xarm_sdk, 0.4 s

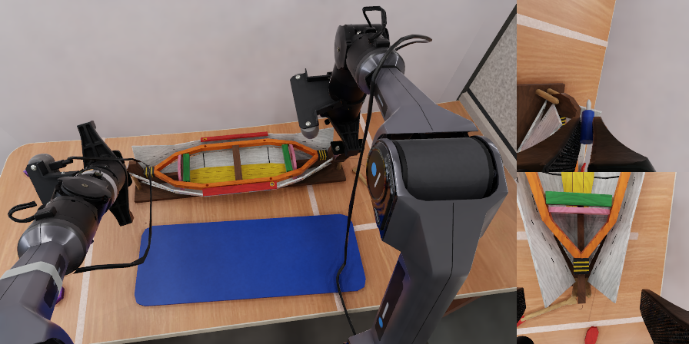R 396 -191 117, 12 -1 -99, 99 -1 12, 99. L 358 206 138, 76 7 -64, 62 19 76, 10. Camera -31 6 646, 56 -7 -83, -12 -99 0
right.set_servo_cartesian([395.7, -190.8, 117.0, 172.9, 0.3, 89.7])
right.set_gripper_position(840)
left.set_servo_cartesian([358.4, 206.0, 137.9, 130.3, 5.7, 100.2])
left.set_gripper_position(85)

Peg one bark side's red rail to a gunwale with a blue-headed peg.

right.set_servo_cartesian([395.8, -190.6, 117.1, 172.9, 0.3, 89.7])
right.set_gripper_position(850)
left.set_servo_cartesian([408.0, 117.7, 147.1, 154.7, 31.1, 106.3])
left.set_gripper_position(0)
